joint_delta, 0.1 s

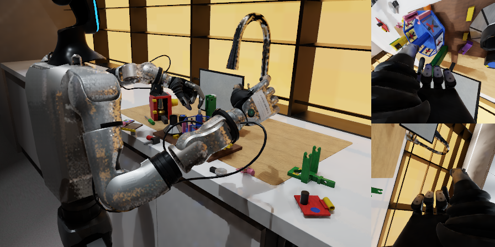R joints 1 -23 -27 -21 16 3 7, 317 -242 234, 62 74 25, -67 67 -33, 39, tips -8 -69 143, -7 -123 145, 3 -82 91, 19 -84 92, 32 -91 85. L joints -59 45 -46 -11 -5 41 -25, 363 -1 118, -11 -71 -70, 99 -15 -1, 23, tips -2 84 137, -2 122 139, 6 89 85, 19 95 84, 32 100 78. Camera -221 -670 378, 60 73 -33, 77 -64 0

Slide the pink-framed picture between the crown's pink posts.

R512462511571468456555485t502494499i502507498 L614567591416470475569504t500500500i500500500r500500500
